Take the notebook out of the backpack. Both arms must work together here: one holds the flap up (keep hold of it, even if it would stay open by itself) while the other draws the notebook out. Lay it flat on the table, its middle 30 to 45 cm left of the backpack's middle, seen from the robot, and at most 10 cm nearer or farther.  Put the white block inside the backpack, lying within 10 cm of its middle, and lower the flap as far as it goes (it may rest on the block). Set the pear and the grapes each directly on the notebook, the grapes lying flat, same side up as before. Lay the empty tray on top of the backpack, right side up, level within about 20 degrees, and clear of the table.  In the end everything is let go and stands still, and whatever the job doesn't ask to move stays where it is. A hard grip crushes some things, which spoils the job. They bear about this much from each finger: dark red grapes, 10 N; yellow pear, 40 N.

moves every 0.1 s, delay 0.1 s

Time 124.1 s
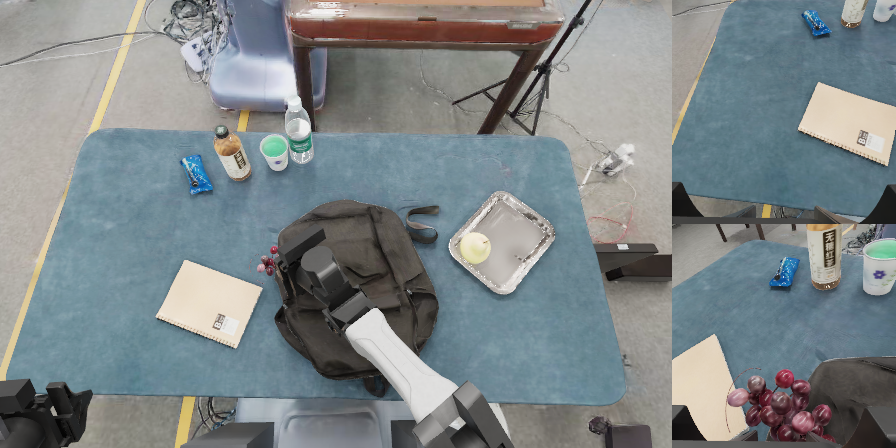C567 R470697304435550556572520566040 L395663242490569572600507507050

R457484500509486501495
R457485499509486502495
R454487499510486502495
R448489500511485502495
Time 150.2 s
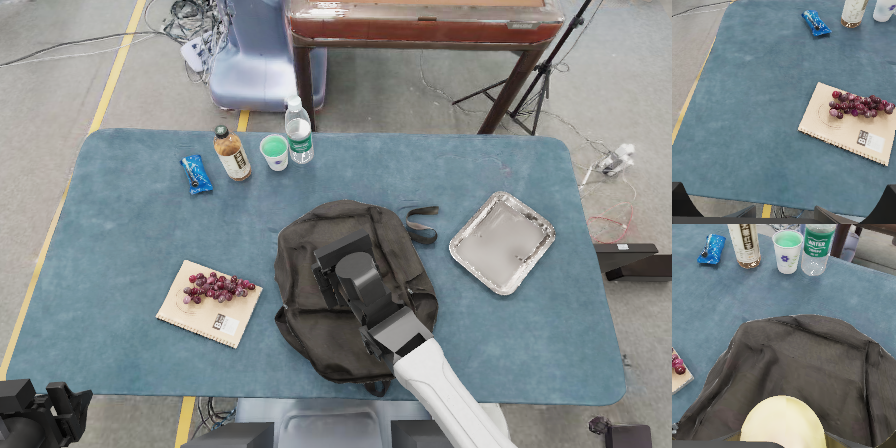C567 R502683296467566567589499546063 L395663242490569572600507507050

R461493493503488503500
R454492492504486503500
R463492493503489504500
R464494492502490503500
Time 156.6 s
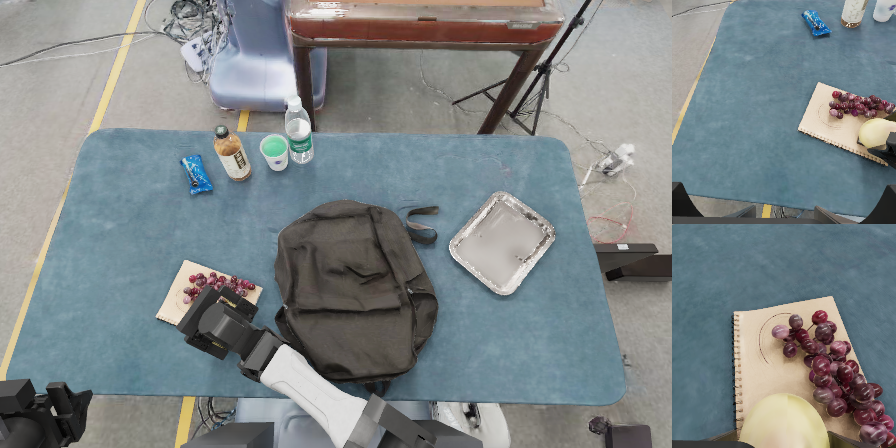C567 R437711276434564539550499586075 L395663242490569572600507507050

R499496500
R499496501
R505490498
R510484494
R517472490
R520457489502501503500
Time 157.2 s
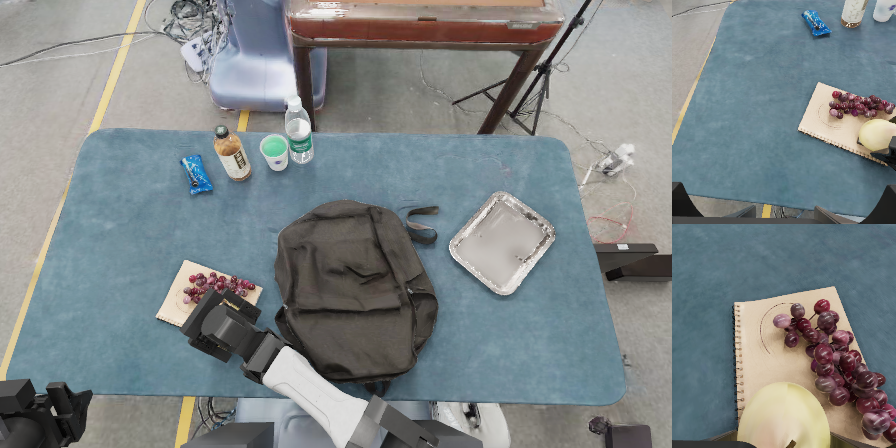C567 R440713273436567537550499587075 L395663242490569572600507507050

R524447491502502504500
R528446494503503504500
R535458503501507502494
R541470509499511500494
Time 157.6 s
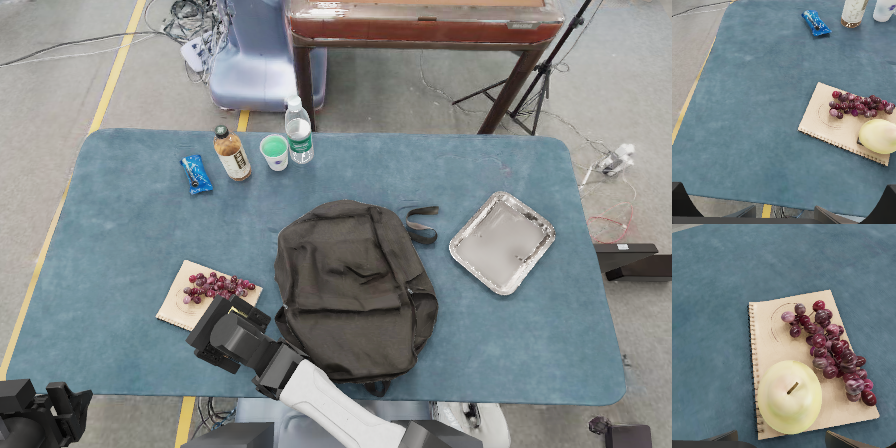C567 R447701268434566537549500587072 L395663242490569572600507507050

R546479517498514499488
R538484519499513500488
R538482519500514500488
R541480518499514499488
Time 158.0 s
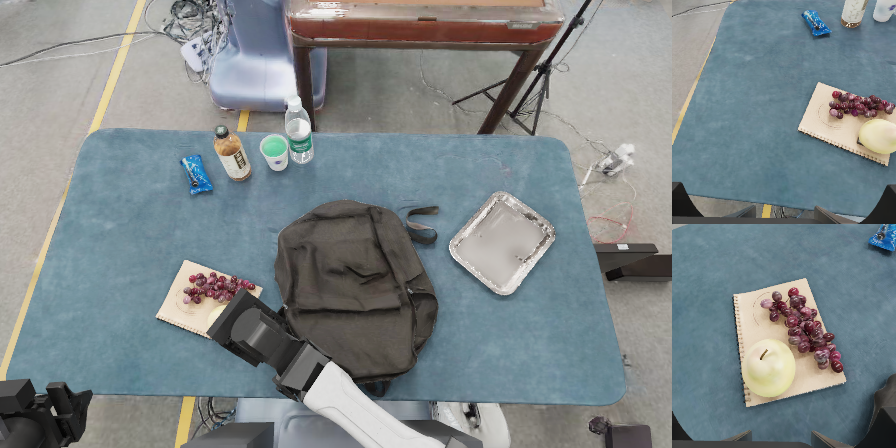C567 R459696270439569539556503583053 L395663242490569572600507507050

R548479519499516499488
R538479520501514501496
R539480519501514500493
R542482517500514499500
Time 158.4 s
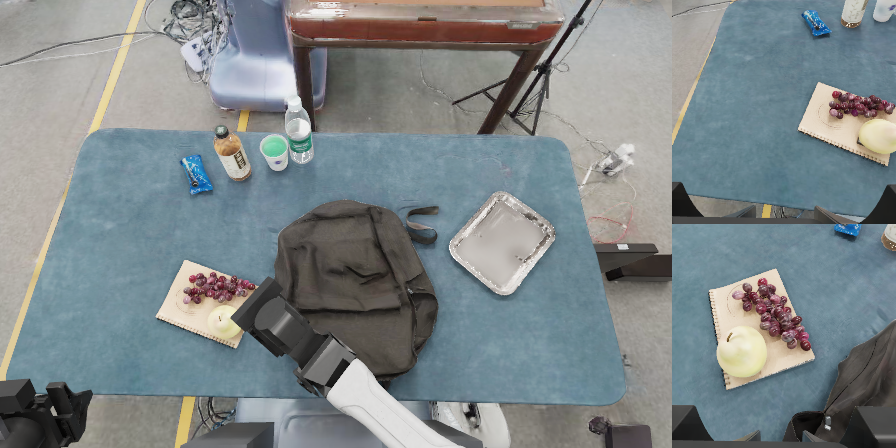C567 R470692273444571543564504577028 L395663242490569572600507507050

R549482519499516498500
R540482518500514499500
R539482518501514499500
R543484516500514499500
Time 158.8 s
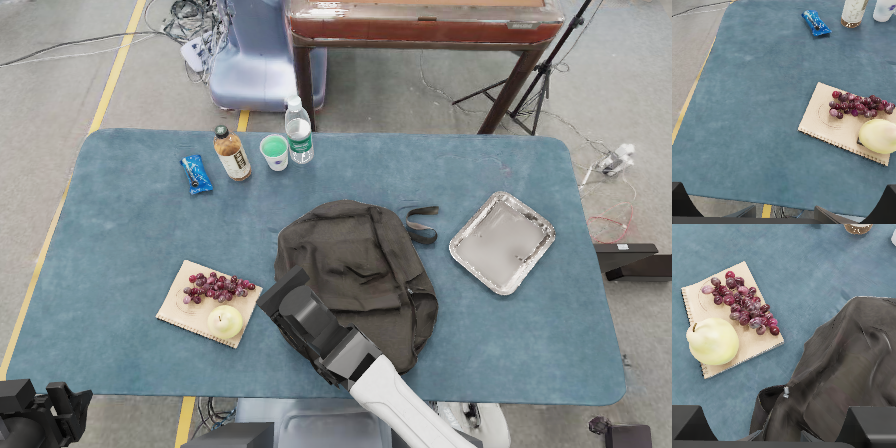C567 R482690276450574546572505569033 L395663242490569572600507507050

R550484518500516498500
R541484517501514499500
R540485515501514499500
R543487514499515499500
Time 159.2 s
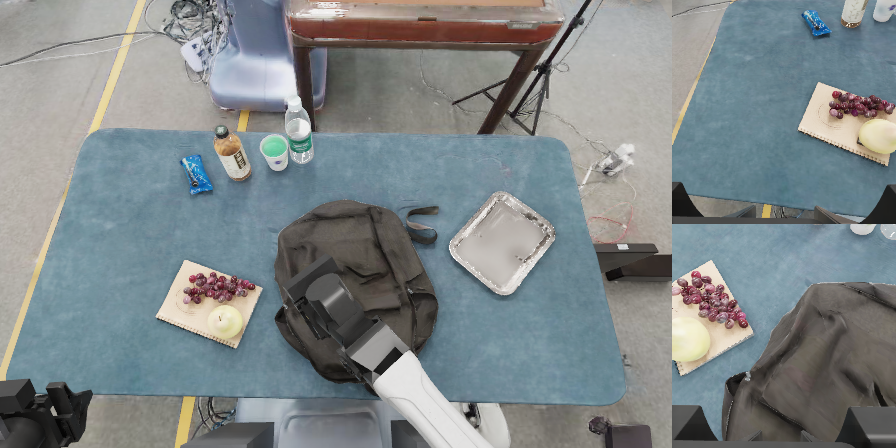C567 R493687280457576548579506561033 L395663242490569572600507507050

R551487516499517498500
R540487515500515499500
R540487514501515499500
R543487514500517499500
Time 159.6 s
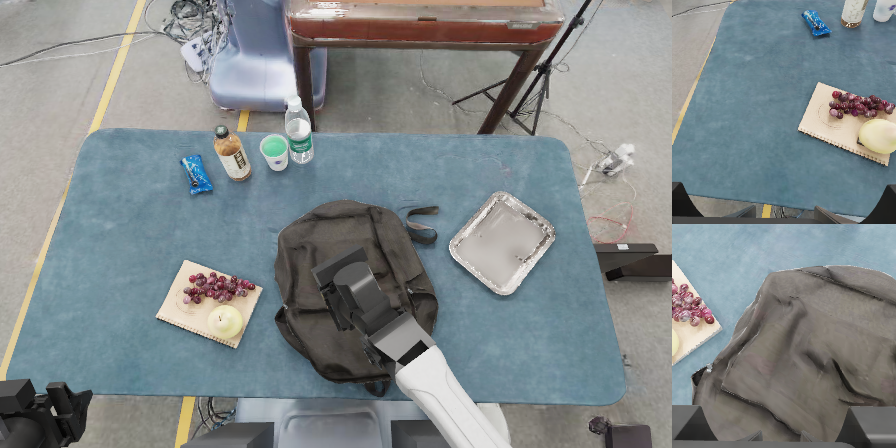C567 R505686283465579550586507550033 L395663242490569572600507507050

R551486516499519499500
R540486514501516500500
R538485515502516500500
R541484515502517500500
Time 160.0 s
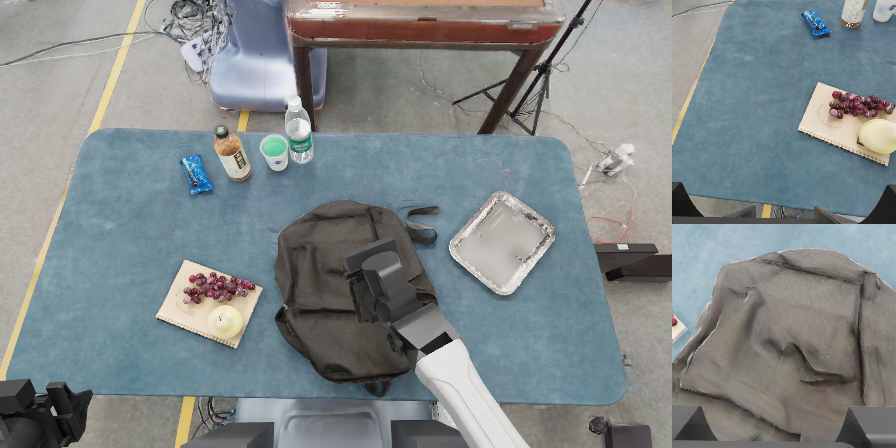C567 R517687286473582550592508537033 L395663242490569572600507507050

R550484516500519499500
R540484515502516499500
R539481517503515500500
R541480519503516500500
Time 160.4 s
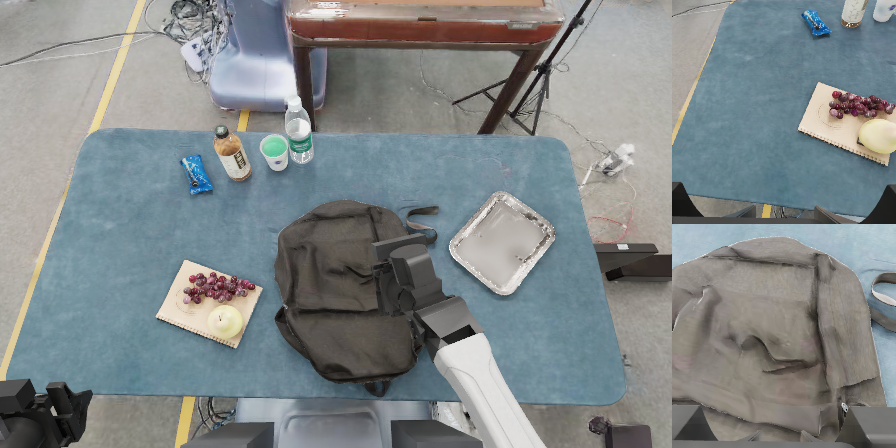C567 R529688287481585549597508524033 L395663242490569572600507507050

R549479521502519499500
R538481519503515499500
R538485518502515499500
R543491517500516498500
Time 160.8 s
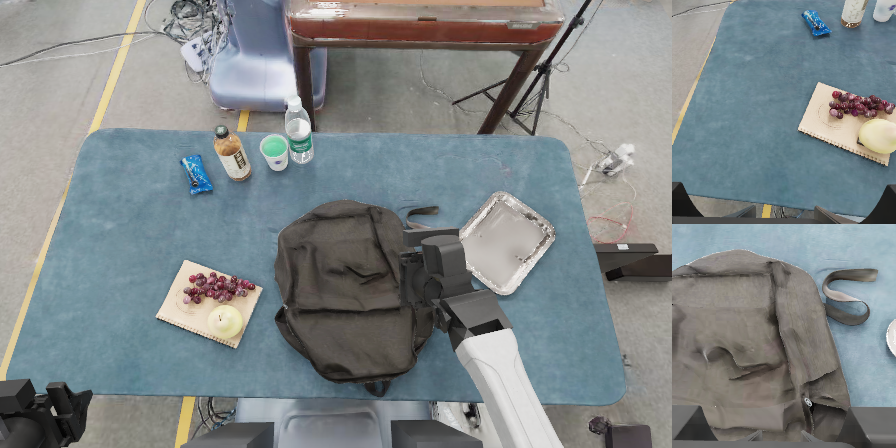C567 R540684291487585551599509510033 L395663242490569572600507507050

R551493519499519498500
R540493517499515498500
R540494517499515498500
R544494518499516497500
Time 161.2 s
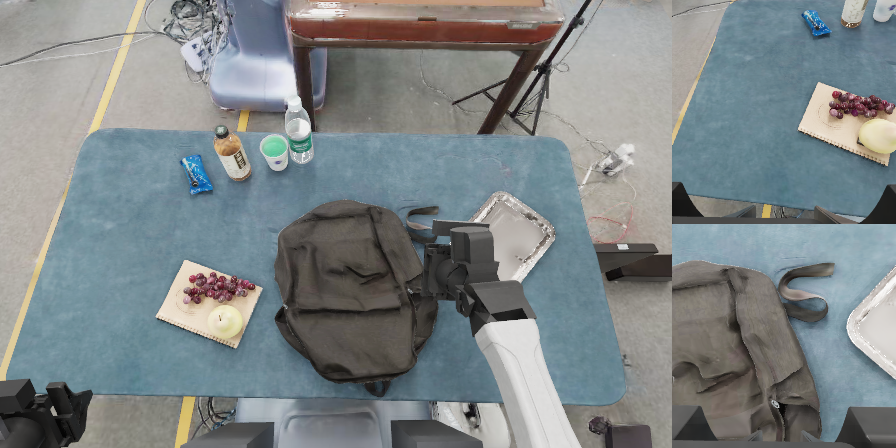C567 R551685294494587548600509496033 L395663242490569572600507507050

R552496519499519497500
R541496515500515497500
R541497514500514498500
R545498514499514498500
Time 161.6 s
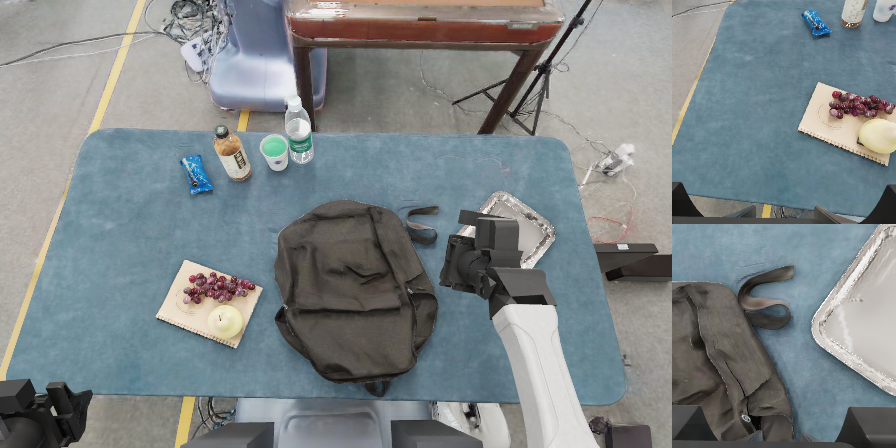C567 R562686297500589546598509484033 L395663242490569572600507507050

R550498516499515498500
R552501515499515499500
R551502515499515499500
R549503514499514499500
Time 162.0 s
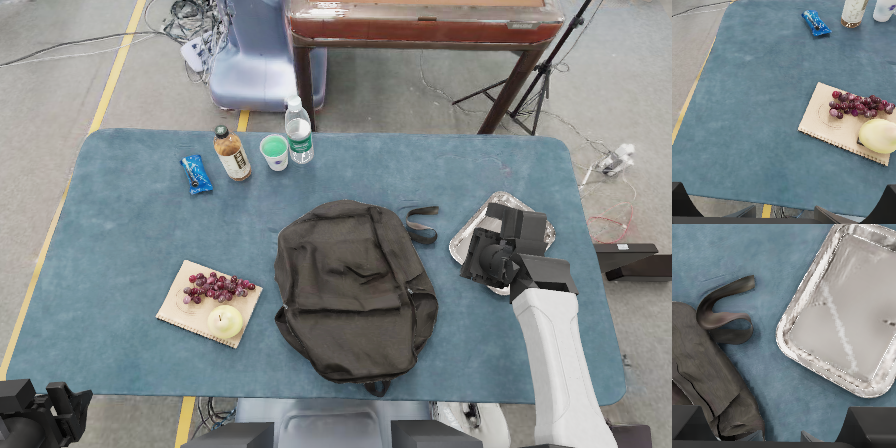C567 R576688301506590543595508469033 L395663242490569572600507507050

R549504514498514499500
R549505514498514499500
R548505514499514499500
R550505512499515499500
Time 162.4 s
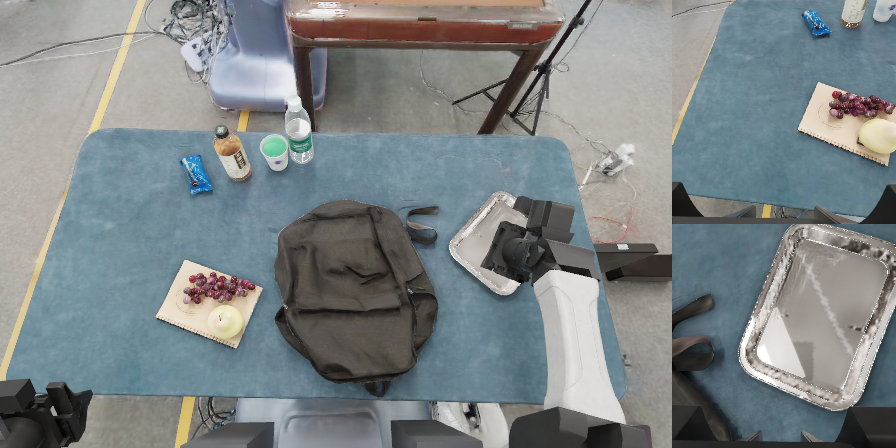C567 R589692304510592538590508458033 L395663242490569572600507507050

R551506512498515499500
R551505512498515499500
R552507511498515499500
R552507510498515499500
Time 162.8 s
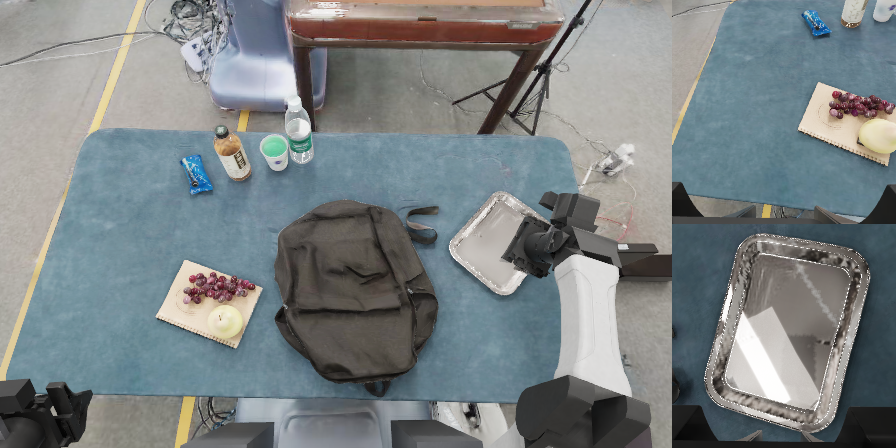C567 R600694307512593534585508448033 L395663242490569572600507507050

R550507510498514498500
R539504507499511497500
R534503506499510497500
R532502504499510497500
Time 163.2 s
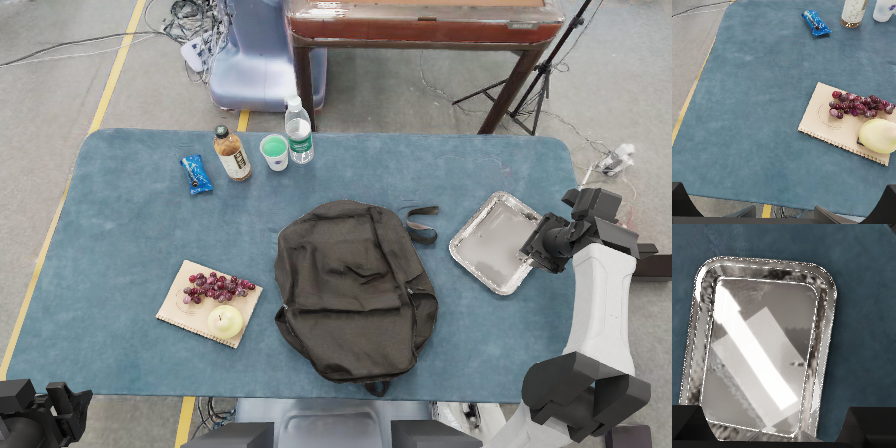C567 R610698310513594530579509440033 L395663242490569572600507507050

R534503505499510497500
R533504501499510497500
R530504501499509497500
R527503500499508497500
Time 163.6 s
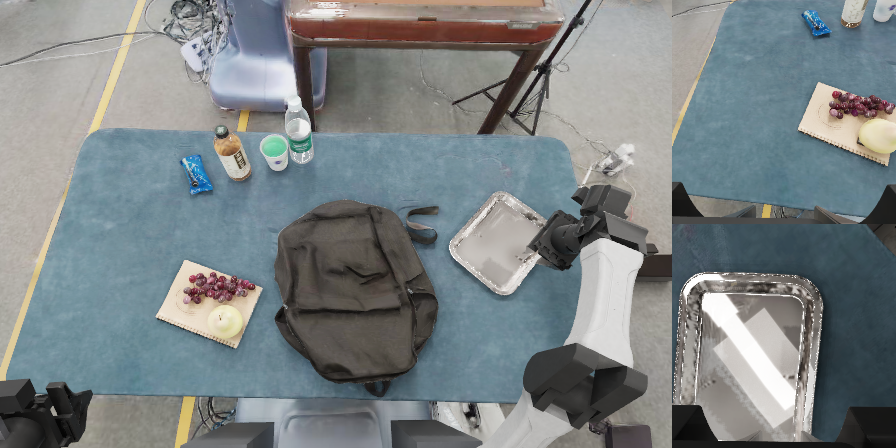C567 R615699312514595529576509435033 L395663242490569572600507507050

R525502501499507496500
R525502500498507496500
R525503499498507496500
R525503500499507496500
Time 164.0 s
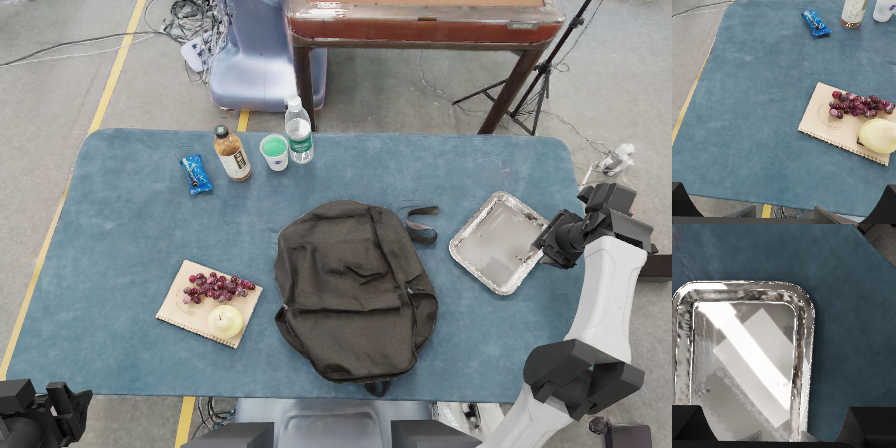C567 R618699313514595528574508434033 L395663242490569572600507507050

R522503498499506497500
R520501497499505497500
R518501497499505497500
R517501497499505496500
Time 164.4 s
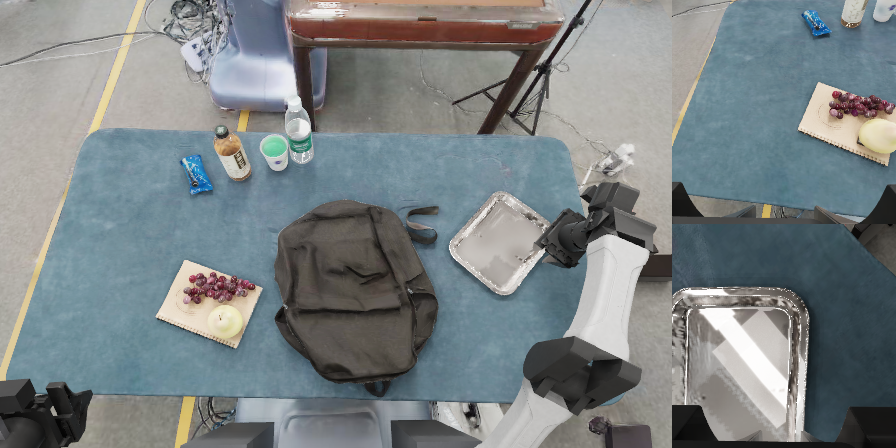C567 R620699314515595528573508433033 L395663242490569572600507507050

R516501497499505496500
R516502497499505497500
R516502497499504497500
R516502497499504497500
R516502497499504497500
R516502497499504497500
R516501497499504497500
R516501497499504496500
R514502496499504497500
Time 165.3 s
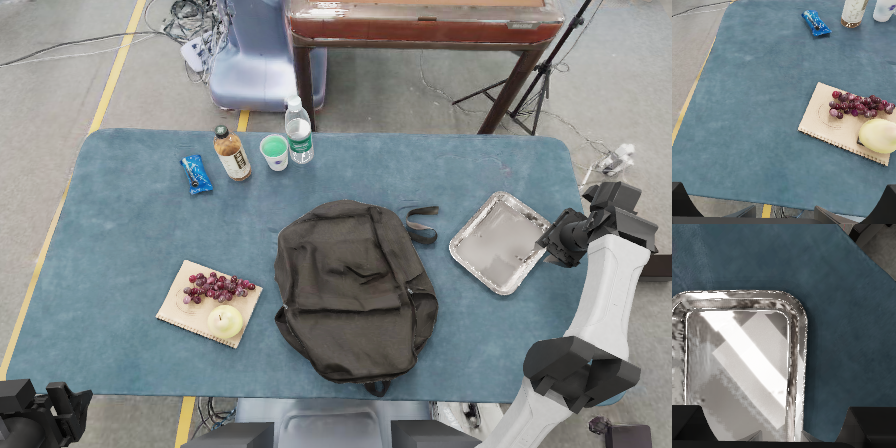C567 R621699314516595527573508432033 L395663242490569572600507507050

R511501497499503497500
R510502497499503498500
R510502497499503498500
R510502498499503497500
R510502498499503498500
R510501497499503498500
R510501498500503498500
R510501498500503498500
R510501497499503498500
R510501497499503498500
R510501498500503498500
R510501498500503498500
R510508497499503499510
R511514497498503499510
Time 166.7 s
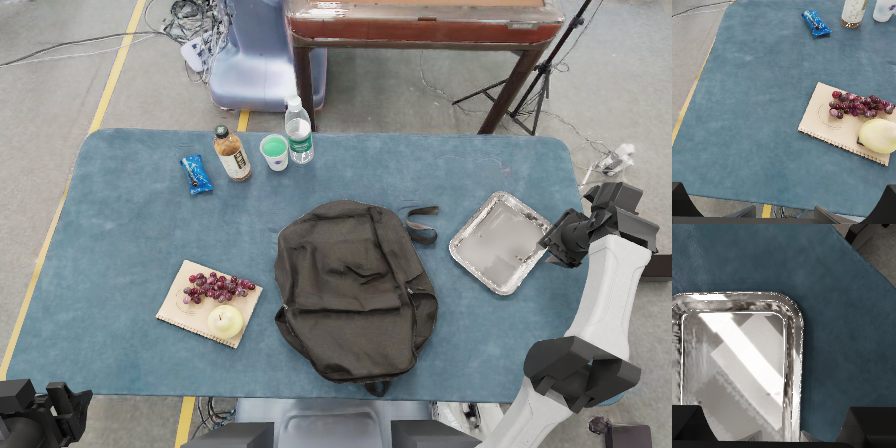C567 R621699314516595528573507432037 L395663242490569572600507507050

R512525496496502501505
R511535494493502503500
R510532495494502503500
R510526496496501501500
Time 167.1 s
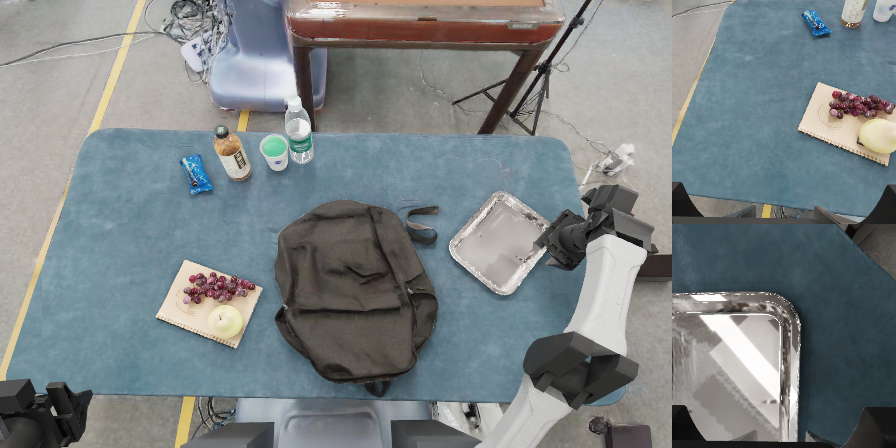C567 R622708313514596522572506430041 L395663242490569572600507507050

R510516499499501500500
R509509499
R507514496
R506519496
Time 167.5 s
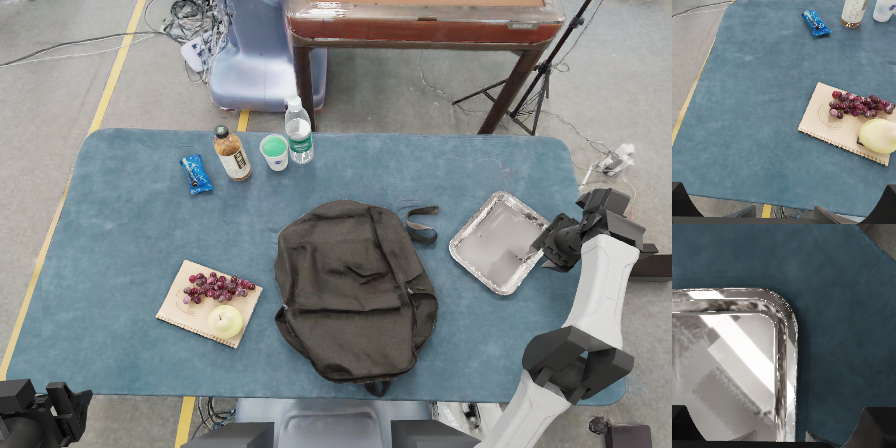C567 R623710314514596523571506430041 L395663242490569572600507507050

R504520494
R504517494
R505513495
R505511495
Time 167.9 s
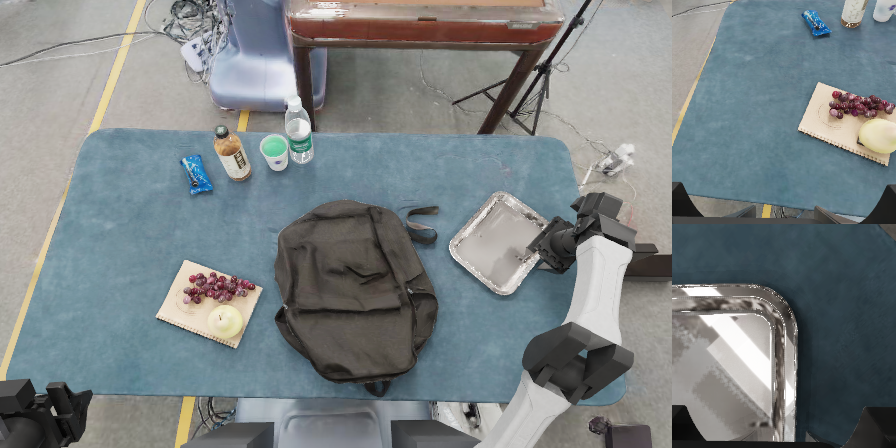C567 R623715314514596522571506430041 L395663242490569572600507507050

R504511495
R504511495
R504506495
R505503496
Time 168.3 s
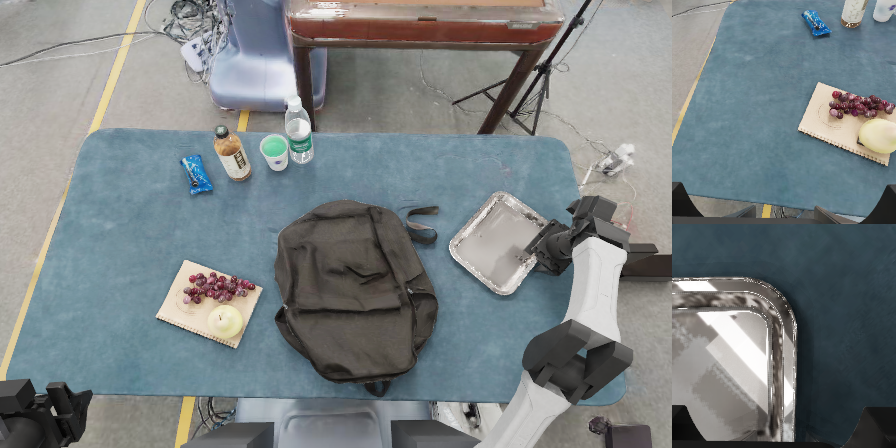C567 R623718314513597522571506430041 L395663242490569572600507507050

R505501496
R505500496
R505500496
R505500496
R505500496
R505500496
R505500496
R505500496499501499460
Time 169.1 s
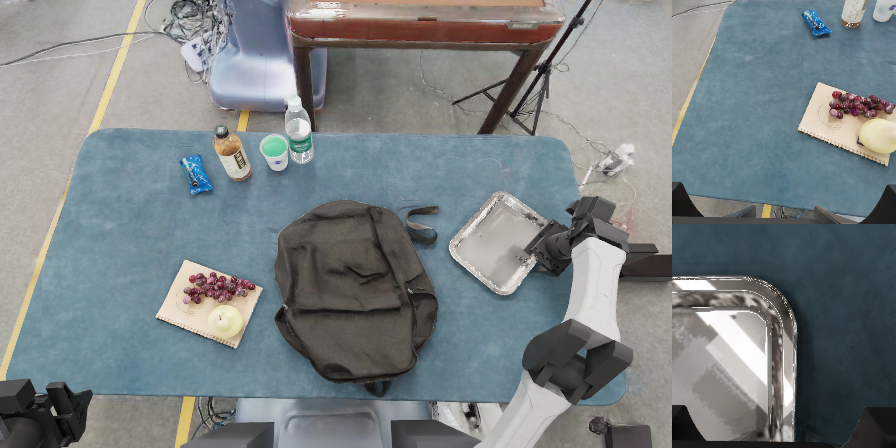C567 R623719314513597522571506430041 L395663242490569572600507507050

R505500497499501499460
R504499498500501499474
R504500497499501498483
R504500497499500498483
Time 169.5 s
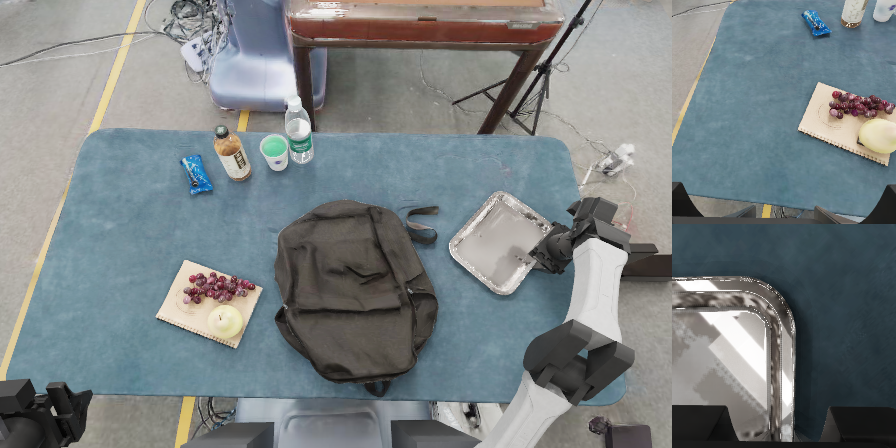C567 R623719314512597523571508430018 L395663242490569572600507507050

R504500497499500498483
R504500497
R503500497
R504500497
R503500497
R504500497
R504500497
R503500497
R503500497
R503495497501501502490
R503490496505502506490
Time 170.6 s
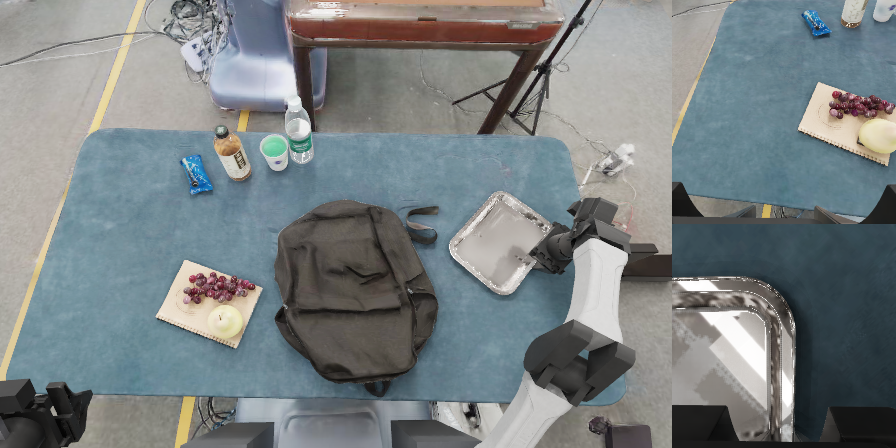C567 R623719314512597523571508430018 L395663242490569572600507507050

R503481496510504511490
R502473495513505515490
R501464496516505517490
R500458498518505517486
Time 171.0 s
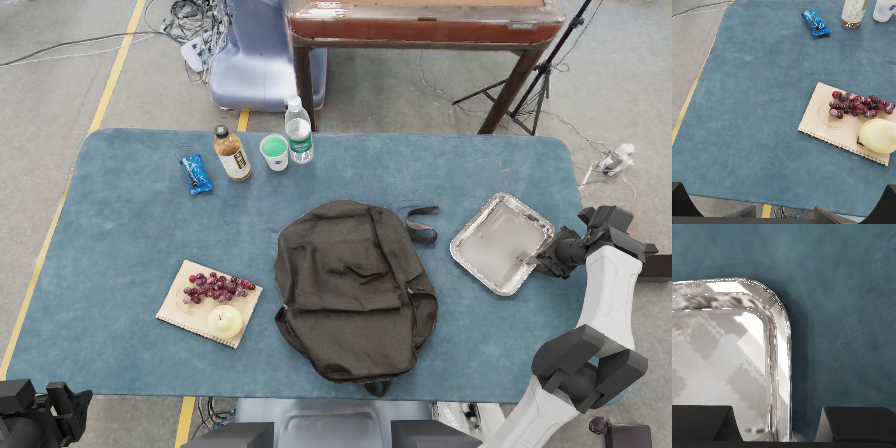C567 R624716312498595532566525429014 L395663242490569572600507507050

R496454501520505517487
R494452503521504518489
R493449504521504518490
R493447505522503517492
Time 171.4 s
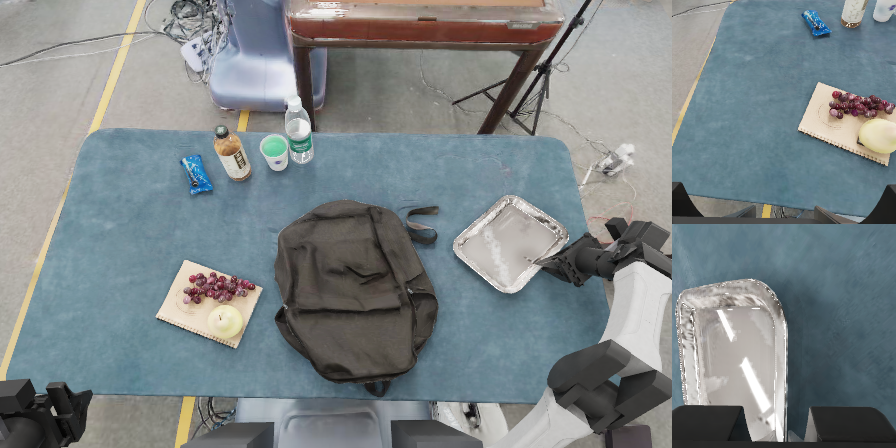C567 R625708311483587547555548432008 L395663242490569572600507507050

R493442506523502516493
R493437506523501516493
R493435505520500513494
R494435504517500511495
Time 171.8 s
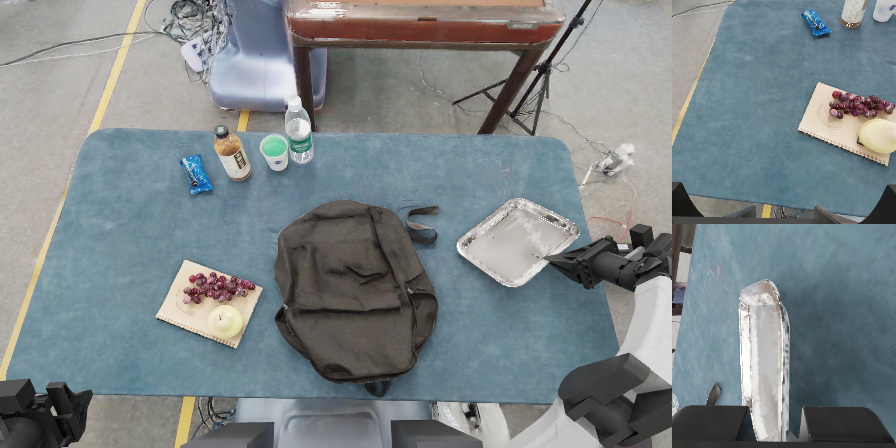C567 R624697311471573562544568441005 L395663242490569572600507507050

R495434504514500507500
R497428507514500504500
R497426507513500502496
R496429504512500502500
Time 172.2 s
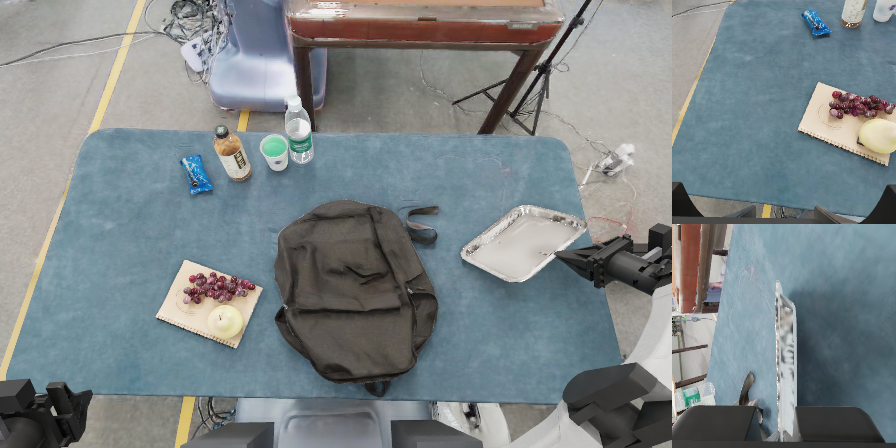C567 R623684311466566567538575445002 L395663242490569572600507507050

R489435499511500502500
R482440495509500502500
R475440490507500502498
R469433487508500502498
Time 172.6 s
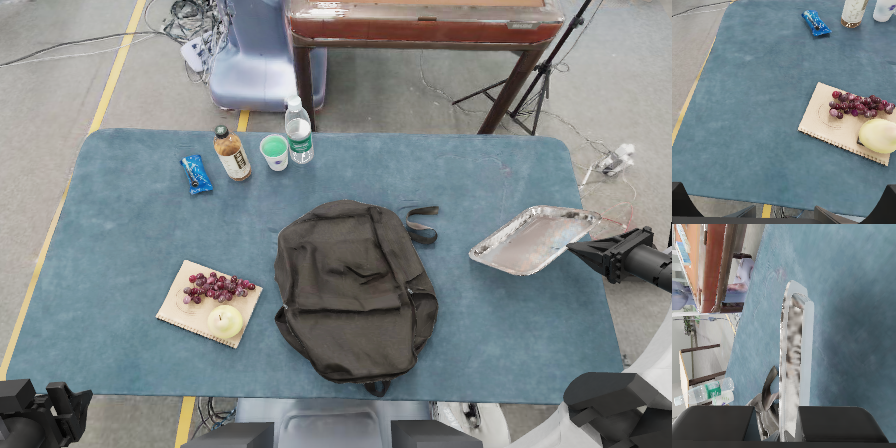C567 R621673310465563569536577448002 L395663242490569572600507507050

R463433488508500501498
R458438488507499502498
R454449491506499503498
R448458494505499503498
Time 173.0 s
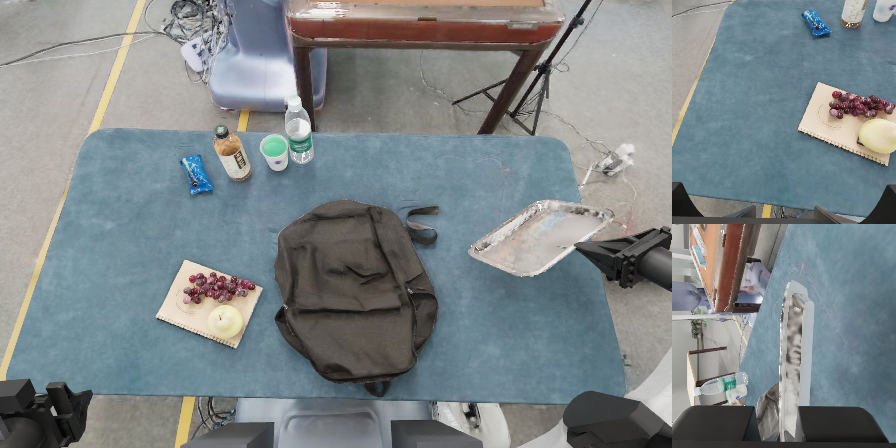C567 R614659306467561572536579450002 L395663242490569572600507507050

R454466497504499503498
R453471498503499503498
R453476499503500502498
R455480498502500502498
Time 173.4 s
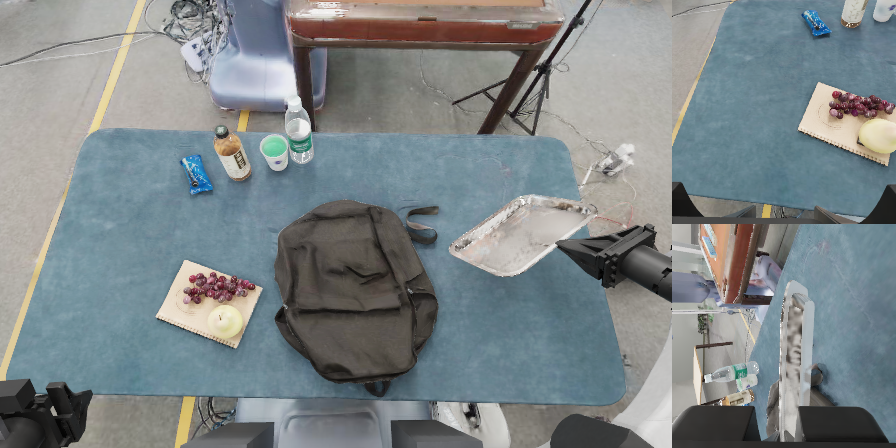C567 R600654305465559573536580453002 L395663242490569572600507507050

R452480498502500502498
R452479499503501502498
R456480499502501502498
R454481498502501502498
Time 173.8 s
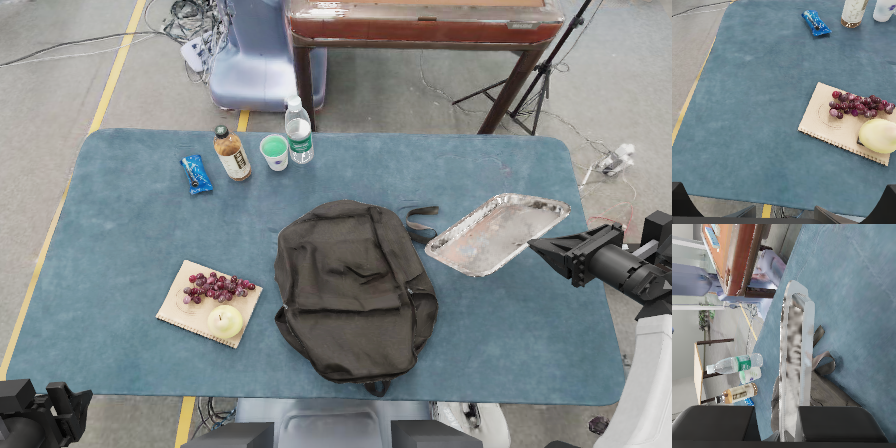C567 R586653305464558573537581454002 L395663242490569572600507507050

R454482499502502502498
R457483498501502502498
R456482498501502502498
R456483499502502502498
